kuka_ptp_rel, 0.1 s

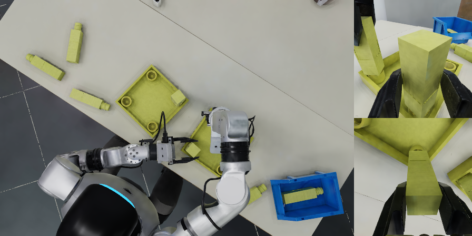R joints -102 -37 85 37 -65 -80 13, 332 -88 109, 11 7 -99, -54 84 0, 31. L joints -2 14 -45 -19 -4 11 -5, 221 -90 82, 60 -80 -10, -80 -60 0, 42. Camera 228 -22 1043, 4 3 -100, 55 -83 0

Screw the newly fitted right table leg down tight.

R: PTP_REL {A1 -0.54, A2 -0.32, A3 1.97, A4 0.55, A5 5.91, A6 1.23, A7 4.35}
R: GRIP(0.0)
L: GRIP(0.0)
